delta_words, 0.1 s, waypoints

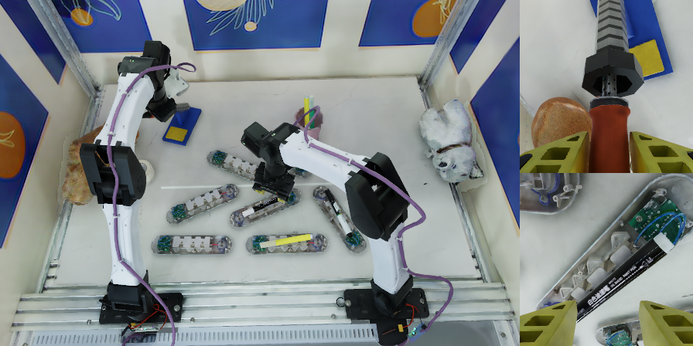R 15 880 442, -8 100 -3, 92 7 -38, 41. L -302 793 666, -19 93 32, 74 35 -57, 25. Camera 956, -2 86 50, 100 2 0

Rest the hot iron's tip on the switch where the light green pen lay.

R right 8 up 10 away 8 tipaway 1 cw 19 tipleft 3 open 1 L right 5 down 9 away 5 tipaway 0 close 25
